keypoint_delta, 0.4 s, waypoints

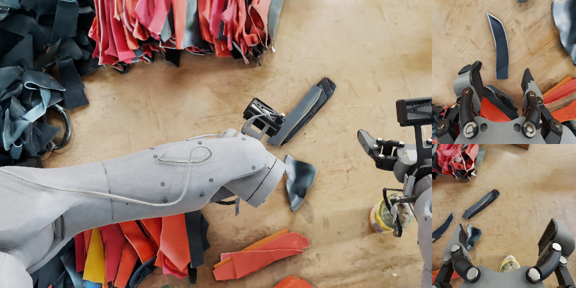R 297 821 260, -10 57 81, 99 2 12, 121. L 38 961 220, -1 98 22, 82 13 -56, 61. Camera 1025, 0 96 27, 100 0 0

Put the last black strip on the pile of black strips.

L499503509505501498494501499
